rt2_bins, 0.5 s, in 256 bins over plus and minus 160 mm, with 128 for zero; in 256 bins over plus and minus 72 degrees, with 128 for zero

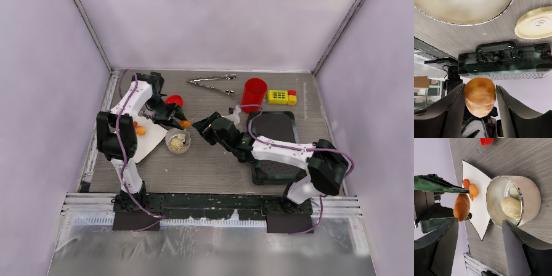R 267 60 182, 74 48 -47, -18 -53 -83, 50. L 297 139 163, -15 -46 -88, 95 -32 0, 34. Camera -198 39 981, 47 -1 -88, 1 -100 1

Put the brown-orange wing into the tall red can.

0 136 145 121 128 127 128 110 128 128 128 128 128 128 215
